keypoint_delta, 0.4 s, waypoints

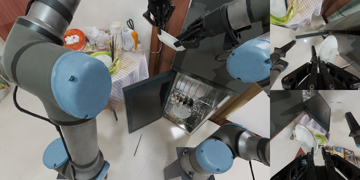R 173 261 461, -57 68 46, -38 28 -88, 32. L 106 254 525, 19 97 -16, 93 -13 34, 4. Camera 1273, 0 78 63, 100 0 0

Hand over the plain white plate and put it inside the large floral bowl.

R497504503502500504499502496 L500500500496500498505499501
